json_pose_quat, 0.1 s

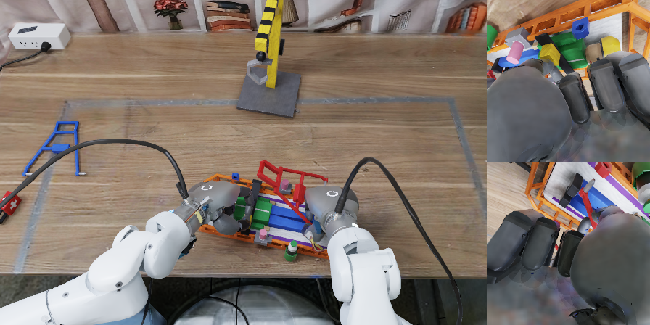R 377 -99 74, 2 9 -100, -95 30 1, 3, tips -29 -163 221, -27 -173 223, -10 -145 132, 11 -149 125, 27 -153 115. L 396 15 71, -6 -51 -86, 100 2 -8, 0, tips -20 161 226, -23 166 227, -4 146 139, 19 148 135, 33 153 123. Camera 38 34 879, 52 -1 -86, -2 -100 0
{"right": {"position": [0.377, -0.099, 0.074], "rotation": [0.037, -0.590, 0.806, 0.032], "gripper": 0.003, "thumb": [-0.029, -0.163, 0.221], "index": [-0.027, -0.173, 0.223], "middle": [-0.010, -0.145, 0.132], "ring": [0.011, -0.149, 0.125], "little": [0.027, -0.153, 0.115]}, "left": {"position": [0.396, 0.015, 0.071], "rotation": [0.159, 0.668, 0.695, -0.214], "gripper": 0.000, "thumb": [-0.020, 0.161, 0.226], "index": [-0.023, 0.166, 0.227], "middle": [-0.004, 0.146, 0.139], "ring": [0.019, 0.148, 0.135], "little": [0.033, 0.153, 0.123]}}

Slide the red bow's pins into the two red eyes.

{"right": {"position": [0.368, -0.097, 0.073], "rotation": [0.036, -0.590, 0.806, 0.034], "gripper": 0.000, "thumb": [-0.029, -0.162, 0.221], "index": [-0.027, -0.172, 0.223]}, "left": {"position": [0.397, 0.018, 0.069], "rotation": [0.156, 0.666, 0.698, -0.212]}}
